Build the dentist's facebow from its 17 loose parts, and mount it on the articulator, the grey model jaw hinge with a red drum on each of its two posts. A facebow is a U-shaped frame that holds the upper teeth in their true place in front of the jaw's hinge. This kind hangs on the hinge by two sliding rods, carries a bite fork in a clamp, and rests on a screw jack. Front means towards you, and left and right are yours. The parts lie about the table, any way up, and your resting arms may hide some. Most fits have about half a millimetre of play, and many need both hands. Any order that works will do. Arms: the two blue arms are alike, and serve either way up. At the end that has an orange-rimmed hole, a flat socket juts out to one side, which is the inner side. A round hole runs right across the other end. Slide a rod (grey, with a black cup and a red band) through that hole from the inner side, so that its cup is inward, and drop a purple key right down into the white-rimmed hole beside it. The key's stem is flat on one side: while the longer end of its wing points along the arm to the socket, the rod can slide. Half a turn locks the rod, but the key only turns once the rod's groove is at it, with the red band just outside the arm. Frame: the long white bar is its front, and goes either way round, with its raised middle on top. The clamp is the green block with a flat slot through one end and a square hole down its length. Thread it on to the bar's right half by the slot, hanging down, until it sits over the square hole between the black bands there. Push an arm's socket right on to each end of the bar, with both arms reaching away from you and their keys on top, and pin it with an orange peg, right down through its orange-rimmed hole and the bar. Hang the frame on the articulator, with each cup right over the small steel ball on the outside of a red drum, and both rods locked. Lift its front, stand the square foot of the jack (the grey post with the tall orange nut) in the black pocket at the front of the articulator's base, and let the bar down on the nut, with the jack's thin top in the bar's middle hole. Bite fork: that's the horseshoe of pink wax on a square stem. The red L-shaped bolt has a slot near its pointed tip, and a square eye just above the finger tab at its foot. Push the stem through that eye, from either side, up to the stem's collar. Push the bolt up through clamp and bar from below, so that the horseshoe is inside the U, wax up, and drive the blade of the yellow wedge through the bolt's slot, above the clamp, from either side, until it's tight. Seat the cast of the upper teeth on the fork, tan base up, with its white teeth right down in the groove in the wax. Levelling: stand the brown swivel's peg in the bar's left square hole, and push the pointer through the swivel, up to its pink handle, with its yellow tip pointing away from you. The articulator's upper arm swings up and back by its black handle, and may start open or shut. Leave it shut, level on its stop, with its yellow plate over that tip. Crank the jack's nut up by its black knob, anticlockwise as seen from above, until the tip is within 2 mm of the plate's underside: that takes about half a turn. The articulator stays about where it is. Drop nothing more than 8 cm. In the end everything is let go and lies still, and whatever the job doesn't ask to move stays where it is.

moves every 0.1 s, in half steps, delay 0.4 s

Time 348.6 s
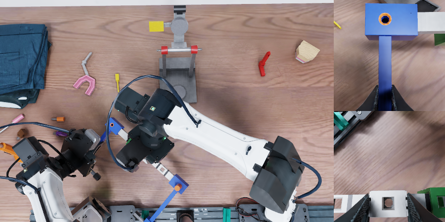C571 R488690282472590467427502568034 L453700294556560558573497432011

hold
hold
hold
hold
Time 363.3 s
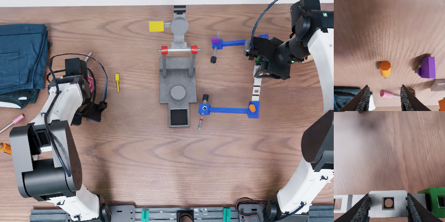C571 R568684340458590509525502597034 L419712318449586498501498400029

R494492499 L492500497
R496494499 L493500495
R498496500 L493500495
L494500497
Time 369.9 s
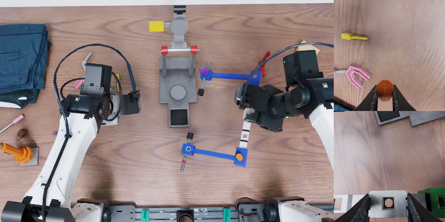C571 R555682304451585517527496596034 L465691319505592539517537409014

R382558465501452553490 L625426492496514442500
R372542455499454553490 L605434492496514453500
R374534443495458550490 L572450493498512467500
R379530440491460547490 L548456494502510476500
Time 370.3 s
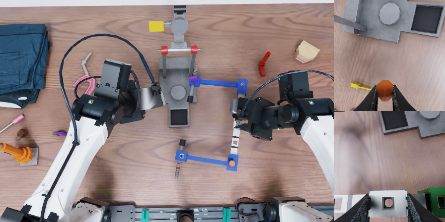C571 R548696305435574516515492598034 L487681320536584541525534409014

R388528433486464544490 L535460496503508482500
R395528430483466540490 L529462497504508487500
R407530430478470533490 L527462499506508489500
R415532430475472528490 L526464501508508489500
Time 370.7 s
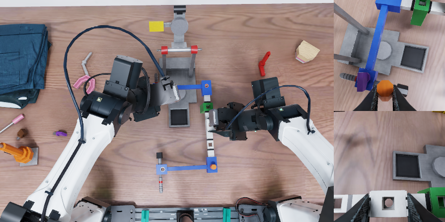C571 R527699304416554505492478597034 L497677320549579537528526407014

R436534438472478519490 L525464498508508489500
R455536443470482511490 L525466498506508489500
R479538458471490501490 L525466498506508491500
R495538469474496497490 L525466498506506491500
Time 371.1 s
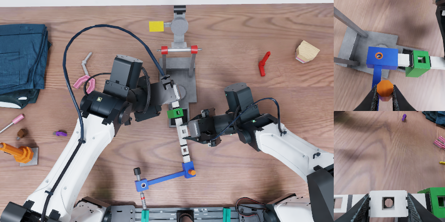C571 R508698299406534491479466592034 L497677320550578537528525407014

R501520484482498499490 L511482496503502494500
R497502493490498500490 L499500494498500498500
R499504494490498500490 L499500494
R499506496492500499490 L503498492
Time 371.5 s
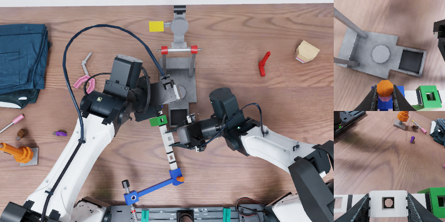C571 R501698295405527483475468591034 L497677319551578536528525407014

R497504495494500501490 L505496493
R499504496494500501490 L505496493
R499506496492500499490 L505496493
R499506496494500499490 L505496493
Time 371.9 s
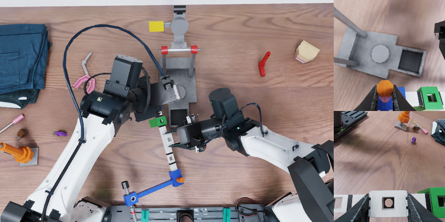C571 R501698294405527482474469592034 L497677319551578536528524407014

R499506496494500499490 L505496493
R499504496 L505496493
R499506496494500499490 L505496493
R499506496 L505496493
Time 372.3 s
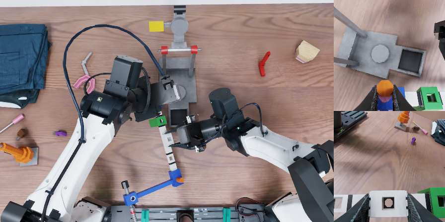C571 R501698294405527482474470592034 L497677319551578536528524407014

R499506496494500499490 L505494495
R499506496494500499490 L505494495
R499506496494500499490 L505492495
R499506496494500499490 L503492496
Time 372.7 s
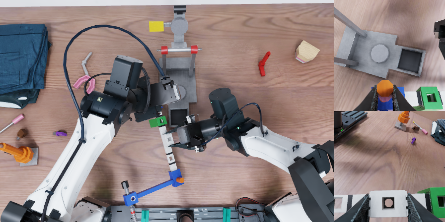C571 R501698294405526482475470592034 L497678319550579536528524407014

R499506496494500499490 L506486501509504496500
R499506496 L508482503518510493500
R498506498 L508484503518510493500
R498506498 L504482501513508494500
R498506498 L502492502507506497500
R498506498 L499502506504504499500
R500506500 L501502506504504499500
R500506500 L501500504
